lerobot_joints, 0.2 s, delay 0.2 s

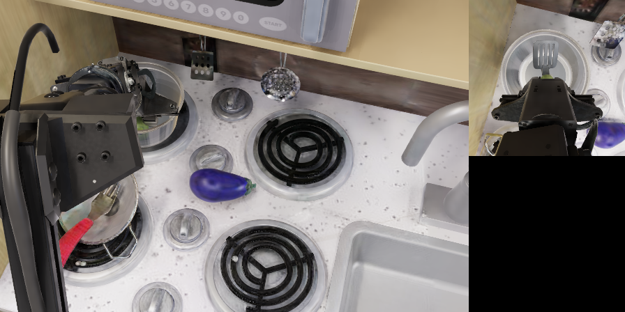R joints 19 35 8 -8 19 13, 422 129 54, 46 9 -88, 22 -98 2, 19. Camera 3 -97 648, 54 14 -83, 25 -97 0
{"j1.pos": 19.0, "j2.pos": 34.7, "j3.pos": 7.7, "j4.pos": -8.0, "j5.pos": 18.5, "j6.pos": 13.1, "grip.pos": 33}

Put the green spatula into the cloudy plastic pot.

{"j1.pos": 19.0, "j2.pos": 34.9, "j3.pos": 7.6, "j4.pos": -7.9, "j5.pos": 18.5, "j6.pos": 13.1, "grip.pos": 57}
